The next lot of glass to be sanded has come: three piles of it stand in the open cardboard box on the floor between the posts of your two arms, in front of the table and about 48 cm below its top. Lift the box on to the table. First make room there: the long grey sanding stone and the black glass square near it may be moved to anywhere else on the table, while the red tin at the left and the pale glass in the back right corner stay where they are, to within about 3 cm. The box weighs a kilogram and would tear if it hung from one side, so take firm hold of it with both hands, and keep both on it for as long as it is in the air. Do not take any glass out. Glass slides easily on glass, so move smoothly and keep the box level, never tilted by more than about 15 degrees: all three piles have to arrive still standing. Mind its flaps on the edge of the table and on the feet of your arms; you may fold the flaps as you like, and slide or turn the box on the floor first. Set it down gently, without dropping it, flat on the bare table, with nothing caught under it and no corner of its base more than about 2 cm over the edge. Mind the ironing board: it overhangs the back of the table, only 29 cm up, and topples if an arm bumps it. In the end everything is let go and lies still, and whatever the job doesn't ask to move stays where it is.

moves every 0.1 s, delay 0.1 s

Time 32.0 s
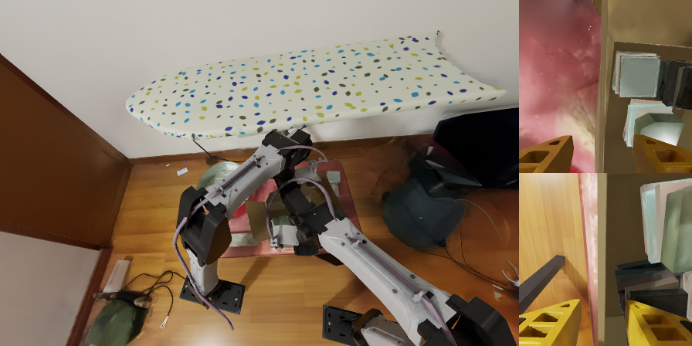C558 R517660282488599499501501600029 L513648319514599495524492403040

R502499500
R502494500502500500500 L498495499502502501500
R502489501504500501500 L498490499503502500500
R502474504510501504500 L496475500506501497500
R503459506516502508500 L495461500510501494500
R514447506520506509500 L484446502512498492500
R526443504520510509500 L472438503513495491500
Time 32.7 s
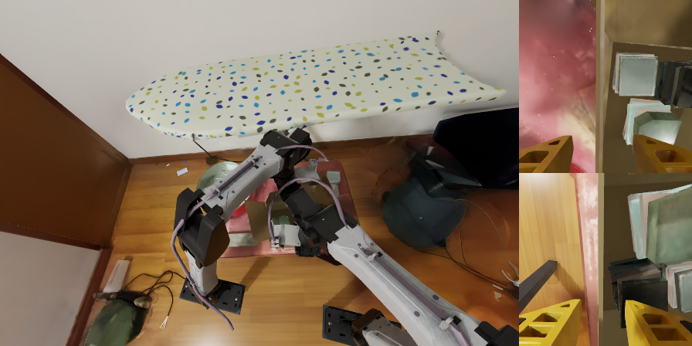C558 R517653282482598509502491600029 L512644319516599498524494403040

R543450499516516506500 L456446503509491495500
R552458493512520504500 L447457500504489499500
R551469490509520502500 L449471498501489501500
R546477490507519501500 L454477499500489502500
R533486492504514500500 L467482499501492501500
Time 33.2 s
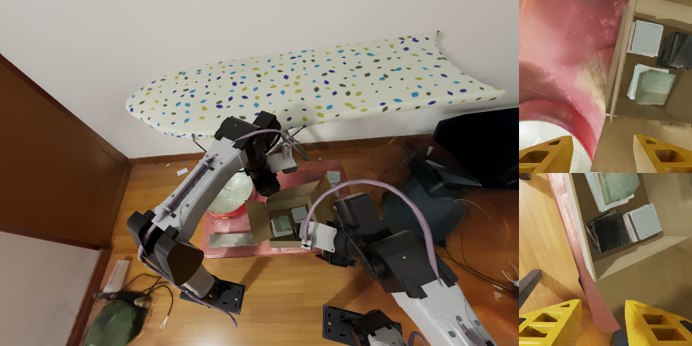C558 R534634280479593531526474593029 L494628320519598504539497408040

R523491493503510499500 L476485498502495501500
R513495496502506499500 L487486499504498500500
R508496498502504499500 L492487498504500500500
R506498499 L495488498504500500500
R505499500 L495489498504501500500
